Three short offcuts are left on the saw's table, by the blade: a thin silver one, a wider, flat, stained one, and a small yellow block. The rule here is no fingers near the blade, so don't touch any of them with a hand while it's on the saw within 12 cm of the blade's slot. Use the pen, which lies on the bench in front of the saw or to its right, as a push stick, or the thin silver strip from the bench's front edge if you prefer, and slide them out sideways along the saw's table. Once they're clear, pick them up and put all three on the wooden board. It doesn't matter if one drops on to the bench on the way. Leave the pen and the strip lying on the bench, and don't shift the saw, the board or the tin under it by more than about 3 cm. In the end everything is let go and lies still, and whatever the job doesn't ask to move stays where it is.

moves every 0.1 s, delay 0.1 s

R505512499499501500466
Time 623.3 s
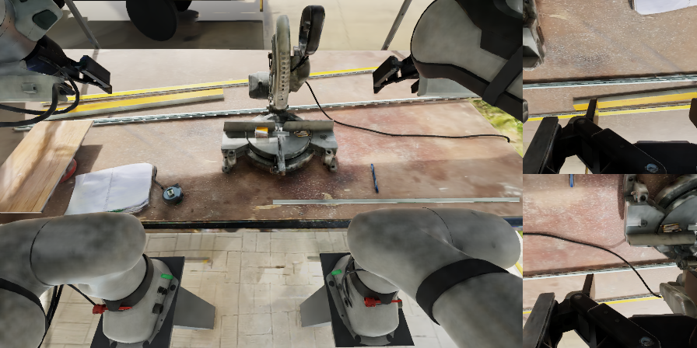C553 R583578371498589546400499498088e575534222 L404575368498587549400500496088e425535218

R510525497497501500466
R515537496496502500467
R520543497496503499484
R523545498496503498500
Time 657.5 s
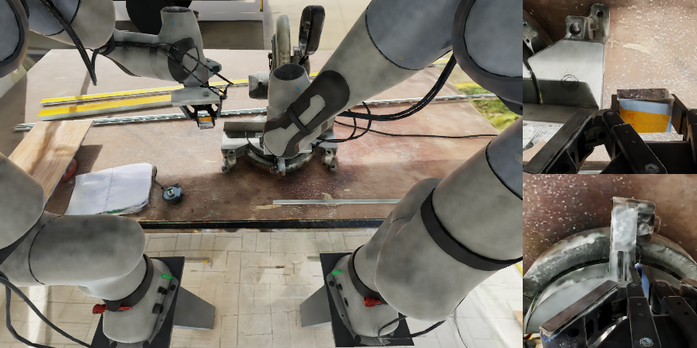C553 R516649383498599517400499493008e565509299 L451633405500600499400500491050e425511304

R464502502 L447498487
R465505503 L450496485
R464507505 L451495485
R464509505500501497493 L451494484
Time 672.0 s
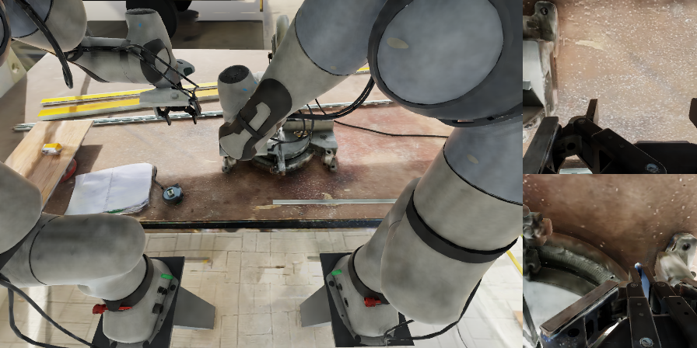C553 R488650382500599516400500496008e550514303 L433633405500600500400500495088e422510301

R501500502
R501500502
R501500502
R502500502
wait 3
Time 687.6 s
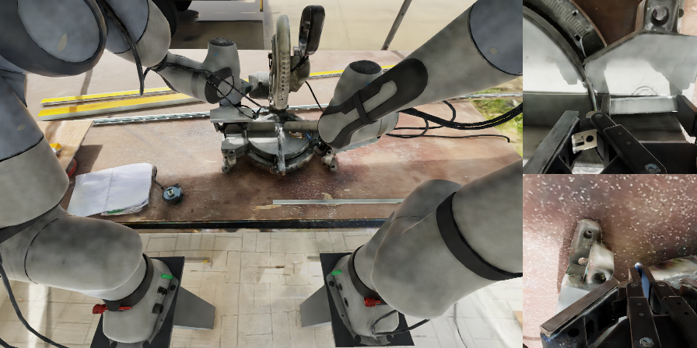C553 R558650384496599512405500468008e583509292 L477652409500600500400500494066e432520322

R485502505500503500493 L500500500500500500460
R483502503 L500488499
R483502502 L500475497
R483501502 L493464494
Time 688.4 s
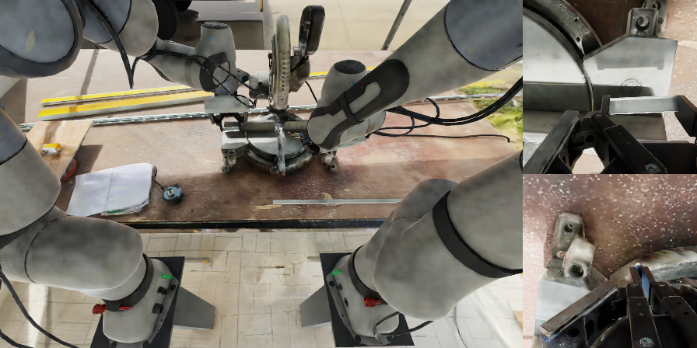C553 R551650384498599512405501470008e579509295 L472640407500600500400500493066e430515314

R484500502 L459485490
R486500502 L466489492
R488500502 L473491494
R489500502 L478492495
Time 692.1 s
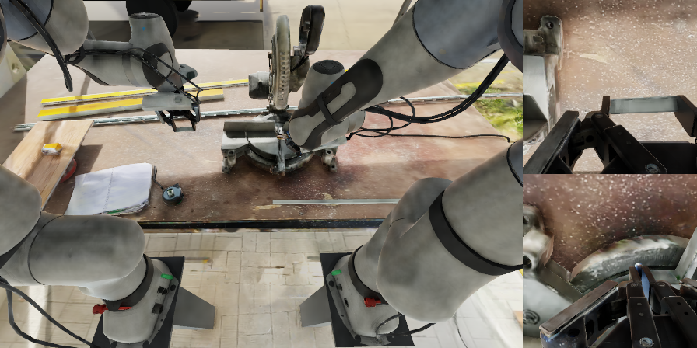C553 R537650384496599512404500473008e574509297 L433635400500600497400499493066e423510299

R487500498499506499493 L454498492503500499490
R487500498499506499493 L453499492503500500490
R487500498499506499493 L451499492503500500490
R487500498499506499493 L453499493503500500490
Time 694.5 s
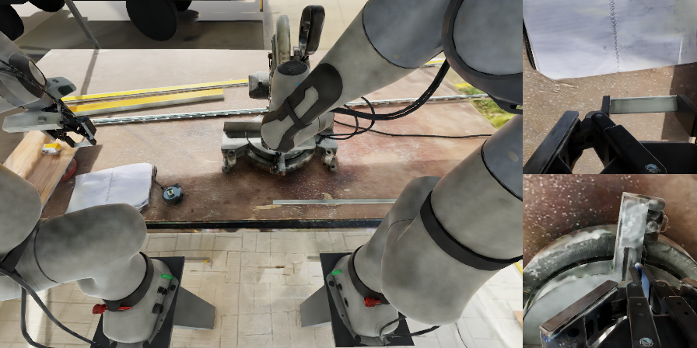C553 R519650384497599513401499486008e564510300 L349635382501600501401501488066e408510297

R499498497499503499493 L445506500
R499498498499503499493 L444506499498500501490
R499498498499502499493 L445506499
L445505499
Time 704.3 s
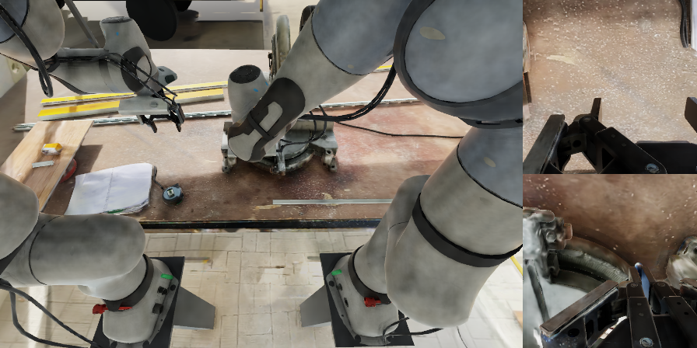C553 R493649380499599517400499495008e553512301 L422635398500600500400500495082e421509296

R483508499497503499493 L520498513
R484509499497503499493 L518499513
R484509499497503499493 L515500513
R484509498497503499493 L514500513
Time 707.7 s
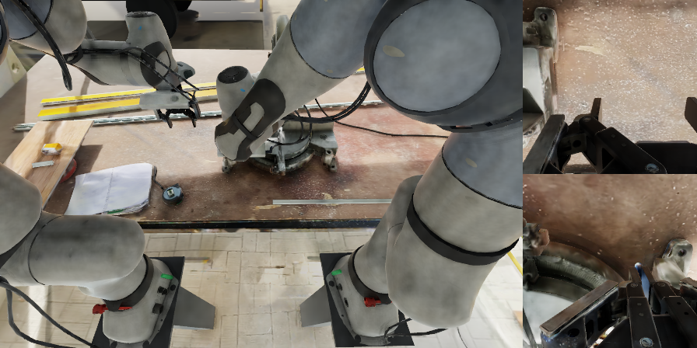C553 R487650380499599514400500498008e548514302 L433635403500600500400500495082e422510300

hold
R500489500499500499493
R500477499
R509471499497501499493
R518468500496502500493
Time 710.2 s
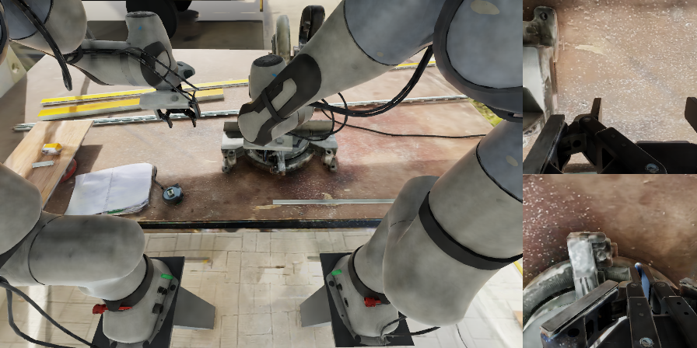C553 R506648376499600501400499506008e560510300 L433634403500600500400500495082e422510300

R478510509
R478509509
R478509509
R478509509
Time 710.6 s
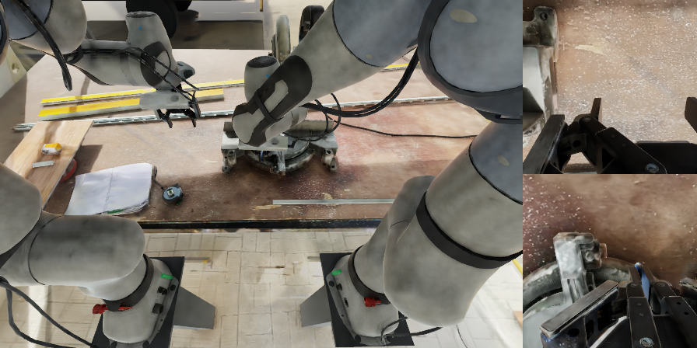C553 R503649377499600502400499505008e557511300 L433634403500600500400500495082e422510300

R478509508
R477509508
R477509508
R477508508
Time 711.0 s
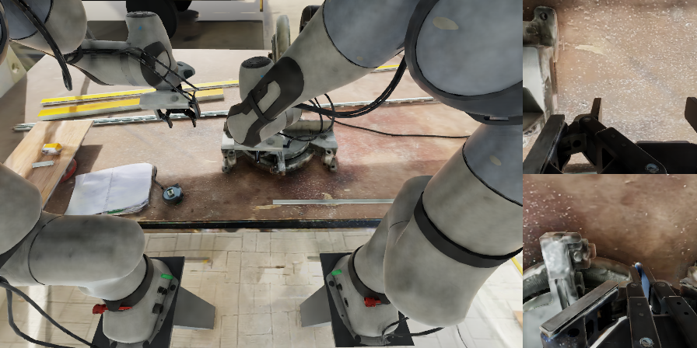C553 R499649377499600502400499504008e555511301 L433634403500600500400500495082e422510300

R477508507
R477508507
R477508506
R477508506501502498493
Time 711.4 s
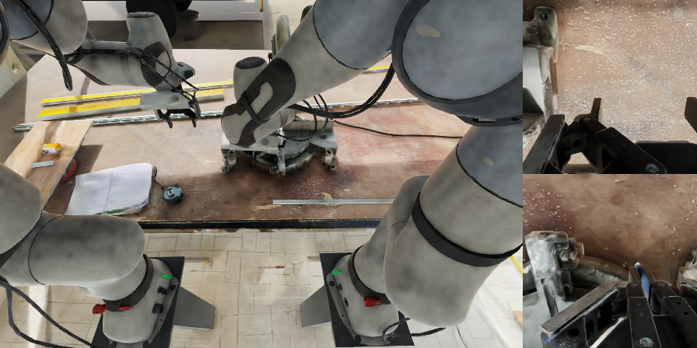C553 R496649377499600502400499503008e553512302 L433635403500600500400500495082e422510300

R478508506500503498493
R478508505500503498493
R478508506500503498493
R478509505
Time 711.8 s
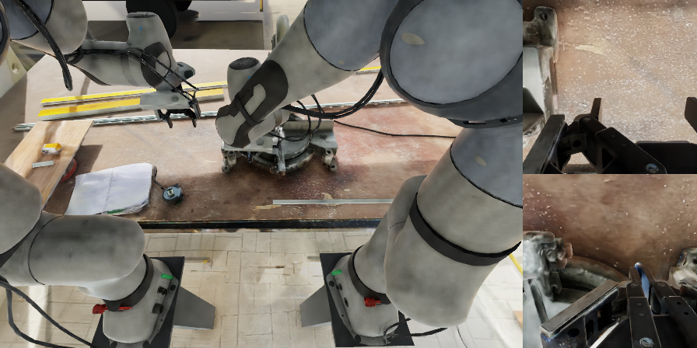C553 R492649377499600503400499503008e551513302 L433635403500600500400500495082e422510300

R477508505
R477507505
R477507505
R477506505
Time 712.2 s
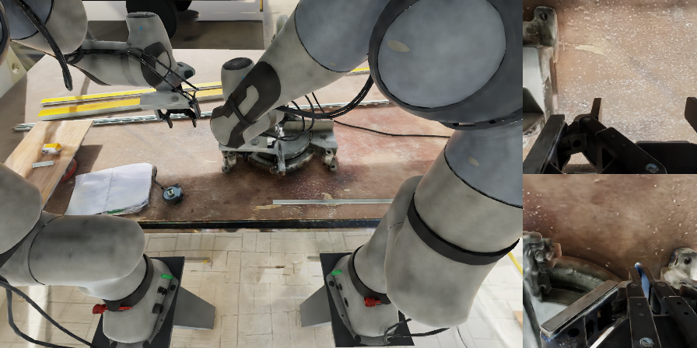C553 R489649378500600503400500503008e549514303 L433635403500600500400500495082e422510300

R481507505
R484507504
R490501504
R494494504
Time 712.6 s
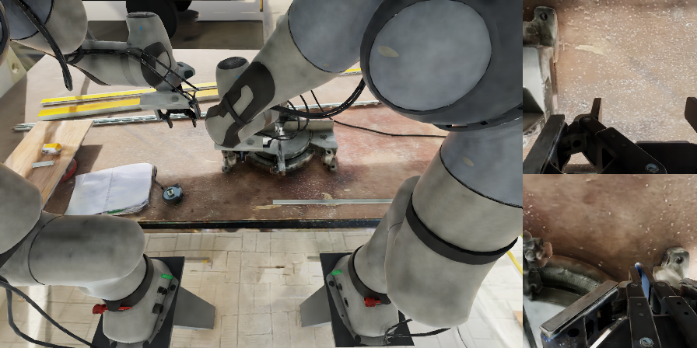C553 R487649378500600503400500503008e548514303 L433635403500600500400500495082e422510300

R494494504
R494495504
R495496503
R495498503
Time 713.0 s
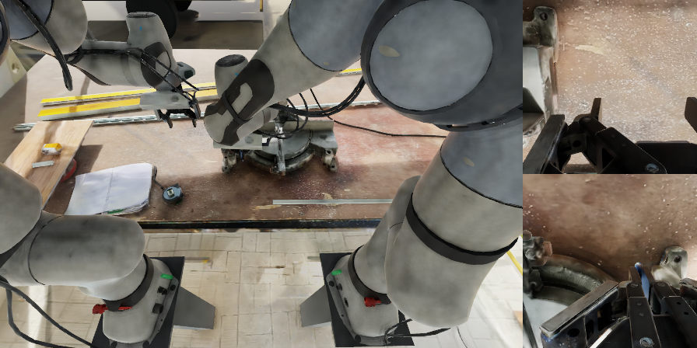C553 R486648378500600502400500504008e548514303 L433635403500600500400500495082e422510300

R496499503
R497500502
R498501501
R499502501
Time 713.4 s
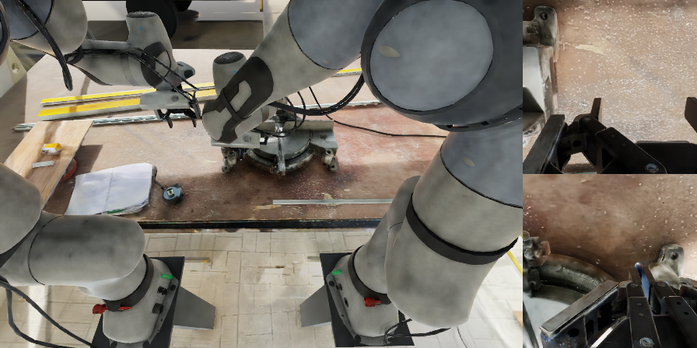C553 R485647378500600502400500506008e548514303 L433635403500600500400500495082e422510300

R500503502
R501503502
R501503503
R501503503
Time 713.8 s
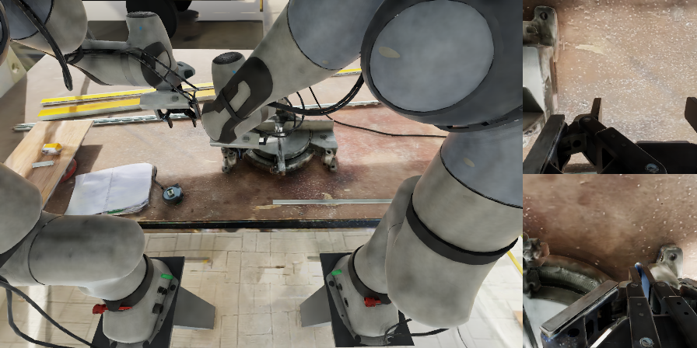C553 R485647378500600502400500506008e548514303 L433635403500600500400500495082e422510300

R500502502
R500501502
hold
hold
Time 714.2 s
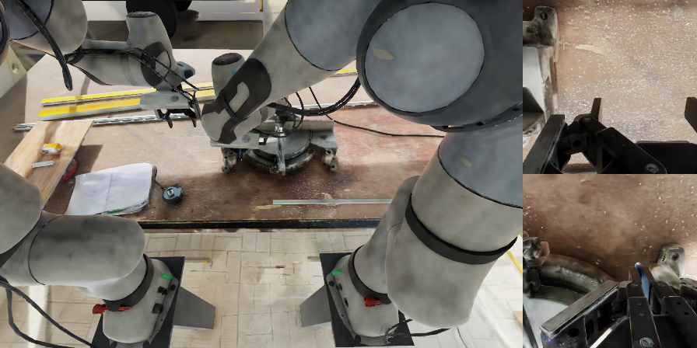C553 R485647379501600502400501506008e547514303 L433635403500600500400500495082e422510300

hold
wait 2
R506493493
R511486486
R513486471500499501493
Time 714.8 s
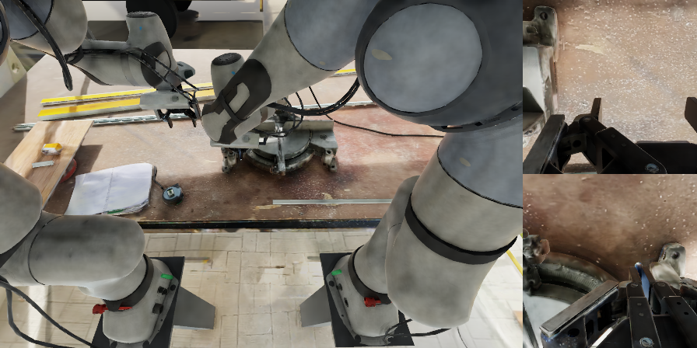C553 R486647379502600503400502506008e548514302 L433635403500600500400500495082e422510300

R513486456500498502493
R513489443500498502493
R512492437500497503493
R510494436501497504493
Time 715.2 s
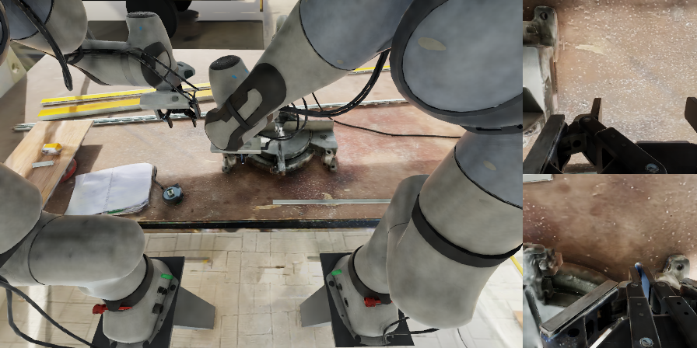C553 R488645369504600504400504504008e553512299 L433635403500600500400500495082e422510300

R509496438501497504493
R509504442501497504493
R509510445501497504493
R507523457501498504493
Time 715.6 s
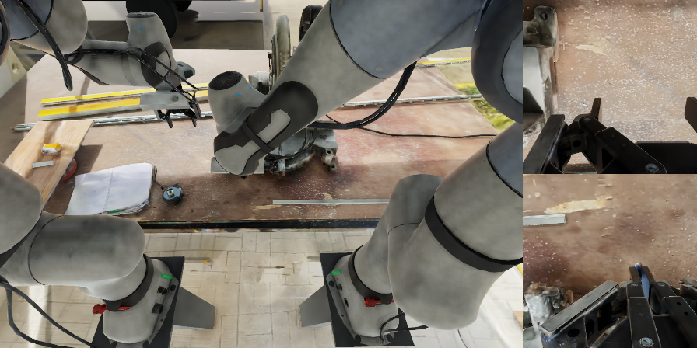C553 R489647354503600506400503501008e560509295 L433635403500600500400500495082e422510300

R506533468501499504493
R505540480500499503493
R504546488
R502545493
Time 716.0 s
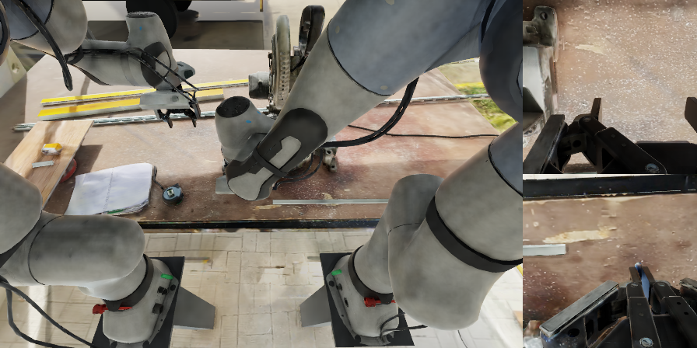C553 R491656347501600507400501500008e557510295 L433635403500600500400500495082e422510300

R500542495
R498534494
R498526495
R497520496
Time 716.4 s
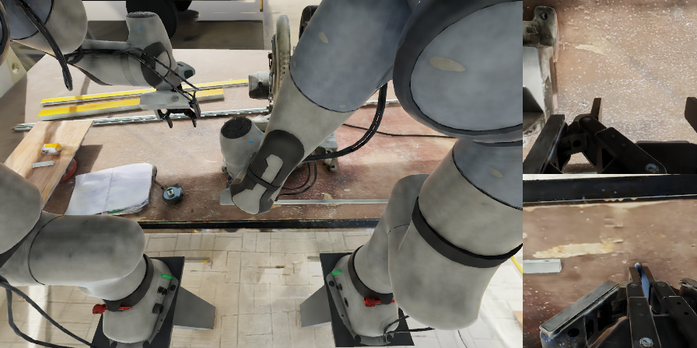C553 R492668346502600507400502501008e547513298 L433635403500600500400500495082e422510300

R496517498
R497511498
R497507499
R498504499
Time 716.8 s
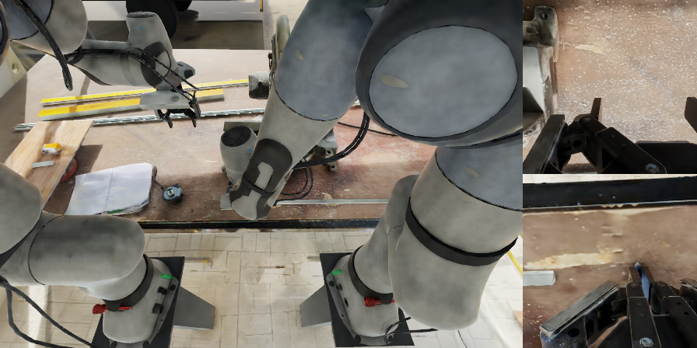C553 R491671346502600507400502501008e543515299 L433635403500600500400500495082e422510300

R498502499
R499501499499499502527
R499501499499499502527
R500501499499499502527
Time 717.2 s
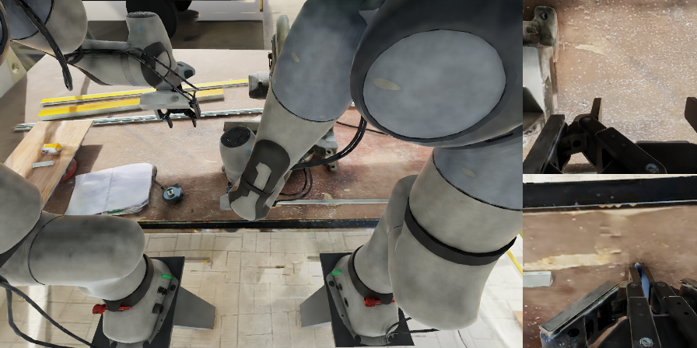C553 R491672346502600507400502500020e542515300 L433635403500600500400500495082e422510300

R501501499499500501515
R502501499
R502501499
R502500498
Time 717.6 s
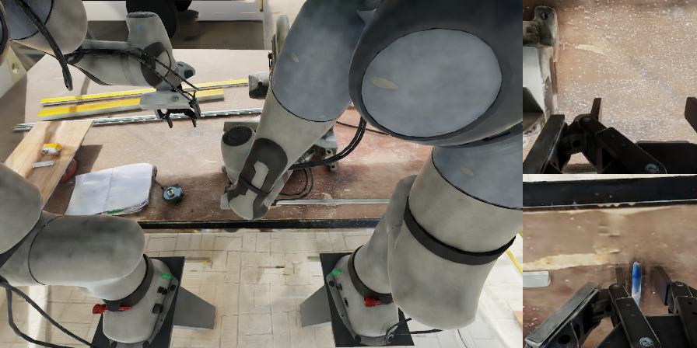C553 R491672346501600506400501500035e542515300 L433635403500600500400500495082e422510300

R501500498
R501500498
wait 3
R500486499
R500474500
R500460500 L513500501500501500491
R501449499 L526500503500502500491
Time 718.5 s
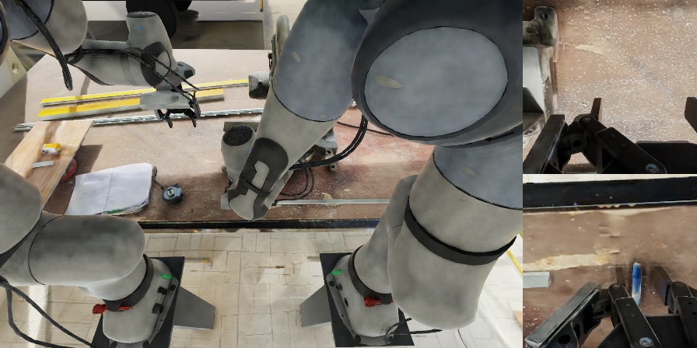C553 R491671346500600506400500500035e544515299 L434635403500600500400500495082e423510300

R503442499 L540500504500502500491
R504440499 L548501504500502500500
R508442499 L550502505500503500500
R512444499 L549502505
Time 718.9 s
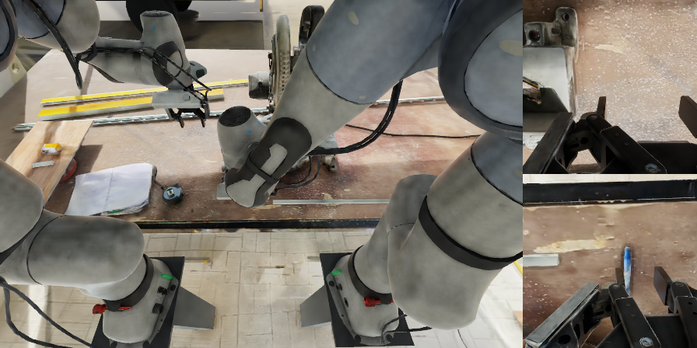C553 R490655346499600505400499499035e558510294 L446634404500600500400500499073e425511302

R521449501502501499540 L547502506500503500500
R528452502502502499540 L546502506
R538459504502502499540 L545502507500503501500
R545464504502502499539 L545502507500503501500
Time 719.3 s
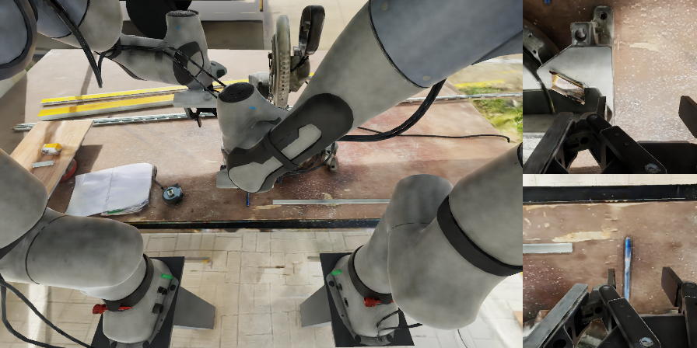C553 R493643346499600504400499499062e572508289 L462635405502600500400502502073e427512306

R550471504503502499526e559504470 L544507507500503502500
R553475504503501499514e557506467 L542512507501503502500
R554478504503500499500 L534524507501502502500
R553480504503499499500 L526532507501502503500
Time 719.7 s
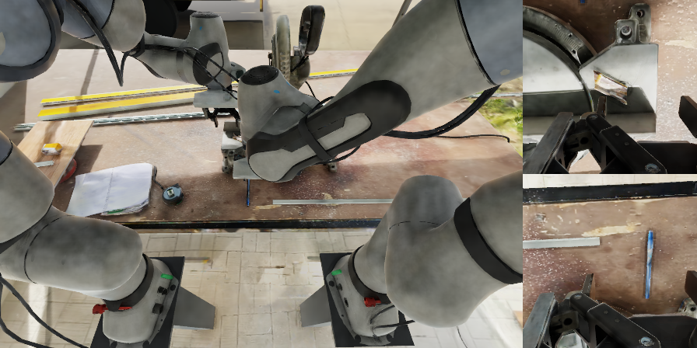C553 R506637347499600504400499501088e585508283 L476637405502600498400503505073e430514311

R540483503503499499500 L515528508502501503500
R537484503503499499500 L509525508503501502500
R535485503503499498500 L505519508503500502500
R535486505503499498500 L503515507504500502500
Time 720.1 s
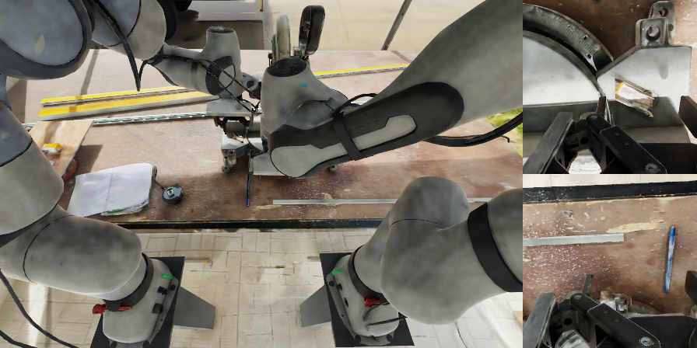C553 R515634346499600504400499501088e594510276 L480646405502600497400502505073e433517317

R529488505503499498500 L502509507504500502500
R526488505503500499500 L501507506504501502500
R524489505 L500506506504501501500
R524490505503500498500 L500505506504501501500
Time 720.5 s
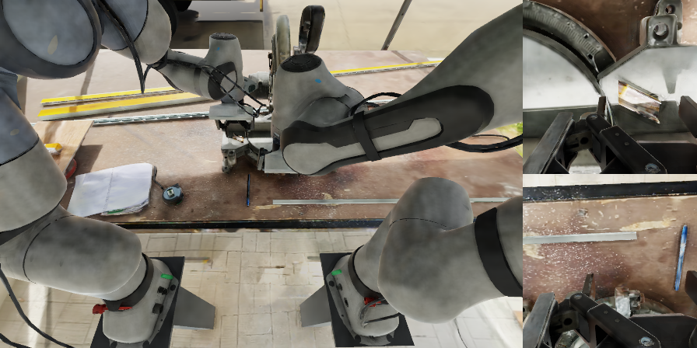C553 R520632347499600504400499501088e599512272 L481649405502600497400502505073e433519319

R523490505503499498500 L499506505503501502500
R522490505503499498500 L499506505503501502500
R521490505 L499506505503501502500
R521491505 L499505506504501502500
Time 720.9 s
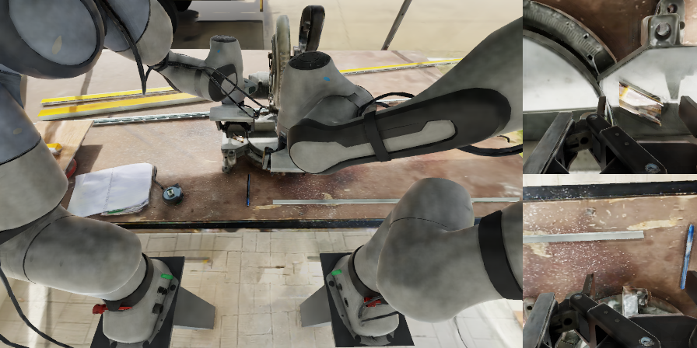C553 R523631347499600504400499500088e601514270 L481650405502600497400502505073e433519320

R520491505 L499504506504501501500
R517492505 L499503506504500501500
R514493505 L499502505504500502500
R513493505 L498501505504500502500
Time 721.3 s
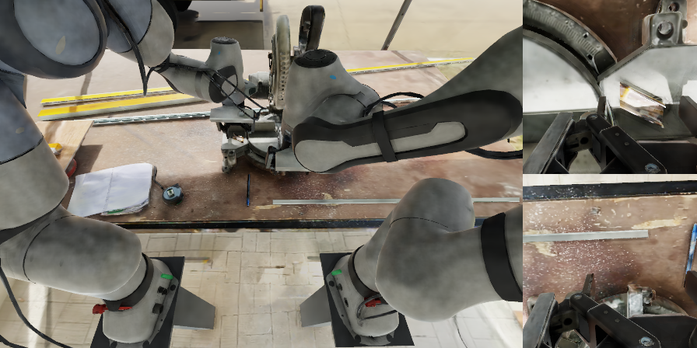C553 R525631347498600504400498500088e603514268 L481651406502600497400502505073e434519321

R512494505 L498500505504501502500
R512494505 L498500505504501502500
R510494504 L499501503
R507495502
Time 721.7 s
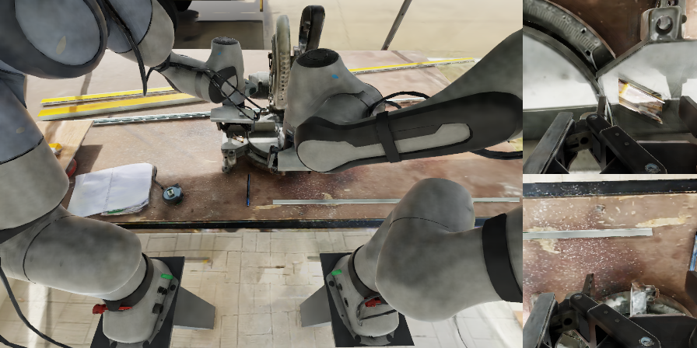C553 R527630348500600505400500499088e604515267 L481651407500600500400500505073e434520321

R503497501 L500501498
L500501497
L499500497
L499500497
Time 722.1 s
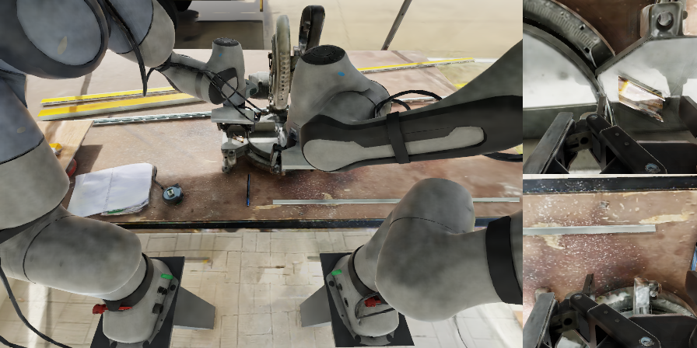C553 R529629348500600507400500499088e607516266 L481651407500600501400500505073e434520321

L499499498
L499498499
L499498499
L499498499
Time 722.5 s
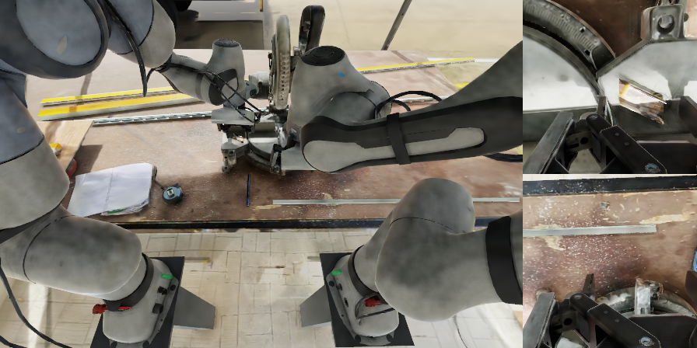C553 R529629348500600507400500500088e606516266 L481652407500600501400500505073e434520321

L499498500
L499498500
L498498500
L498498500
L498498500
L499498500
L499498499
L500498499
hold
R498499501
R499499501
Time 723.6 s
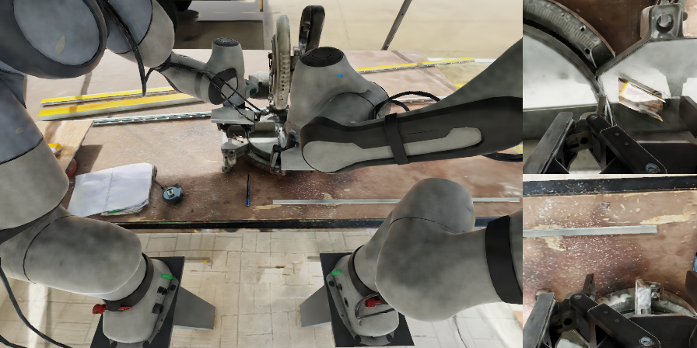C553 R529630348500600507400500500088e606516266 L481651407500600501400500505073e434519321

R499498501
R499498501
hold
hold
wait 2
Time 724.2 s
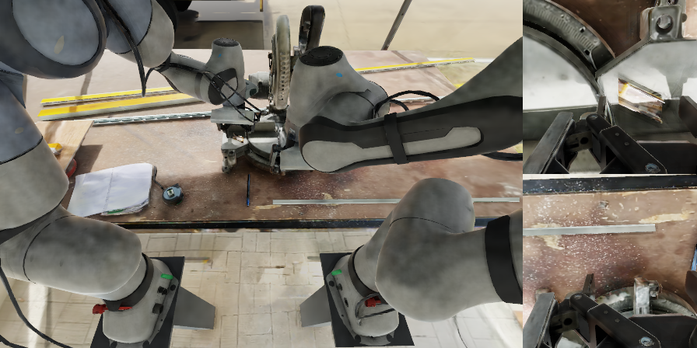C553 R528629348500600507400500500088e606516267 L481651407500600501400500505073e434519320

hold
L500500500499500500460
L500500500499500500460
L500500500499500500460
L500500500499500500460
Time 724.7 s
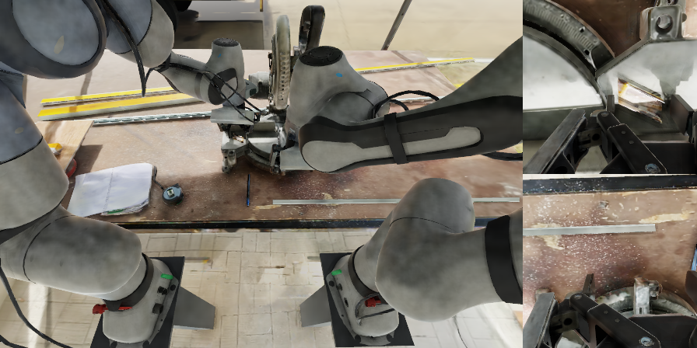C553 R528629348500600507400500500088e606516267 L481651407500600501400500505043e433519320

L500500500499500500460
L500500500499500499460
L501500500500500499460
hold
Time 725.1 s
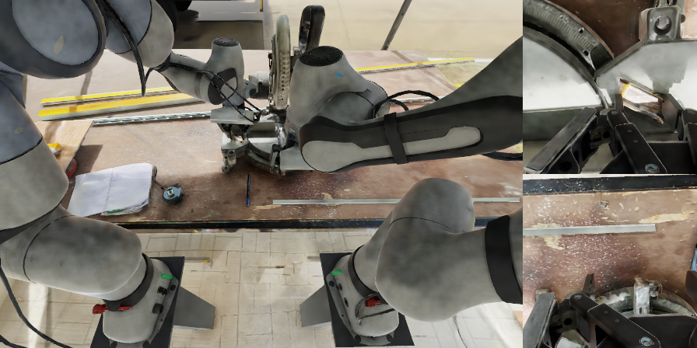C553 R528629348500600507400500500088e606516267 L480651407500600500400500505043e433519320

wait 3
L501489499
L501478497
L495468495
L490461493
L480463491
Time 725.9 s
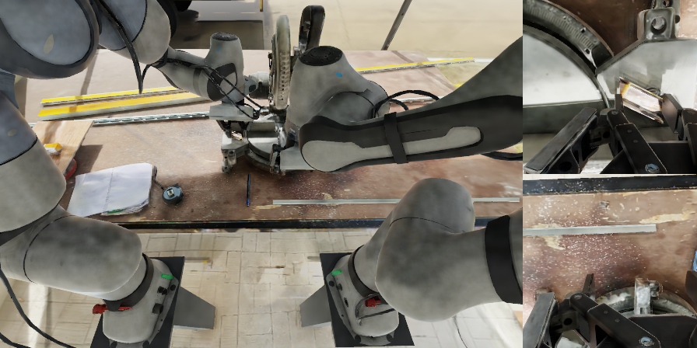C553 R528629348500600507400500500088e606516267 L480645407500600501400500506043e432517317

L473469490
L474479489
L479488489
L485493491
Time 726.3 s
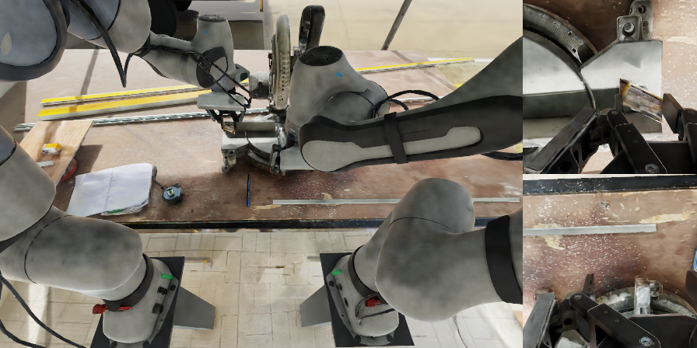C553 R528629348500600507400500500088e606516267 L472636405500600501400500506043e430514310

L490496492
L492496494
L492495495
L491495495
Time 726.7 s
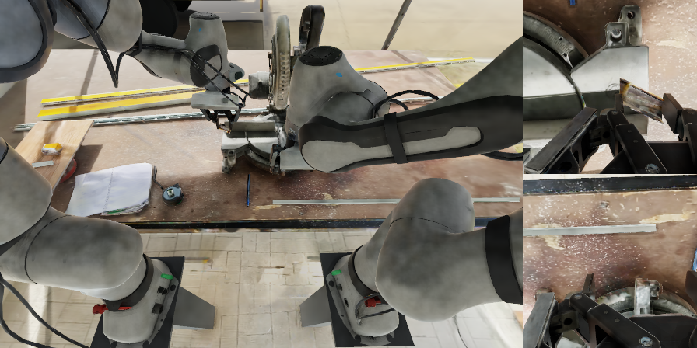C553 R528629348500600507400500500088e606516267 L470635404500600501400500506043e429513308

L493495496
L495496496
L497497496
L498498496
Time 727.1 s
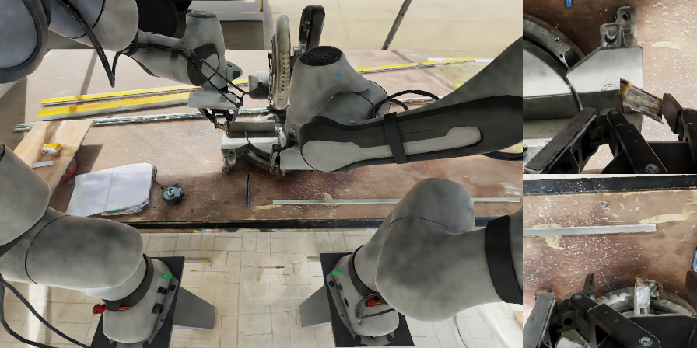C553 R528629348500600507400500500088e606516267 L468635404500600501400499506043e429512306

L498499497
L498499498
L499499498
hold
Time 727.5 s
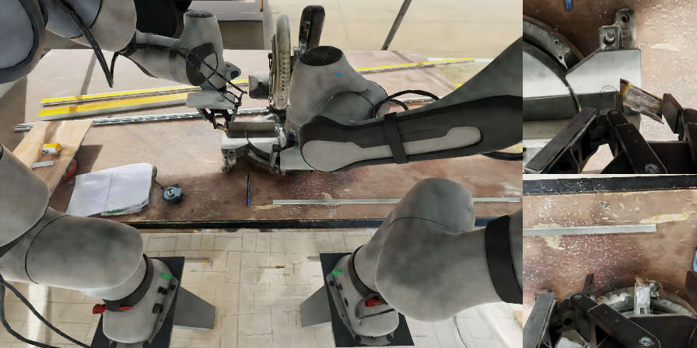C553 R528629348500600507400500500088e606516267 L467634403500600500400500505043e428512306

L502500499
L503500500
L502500501
hold
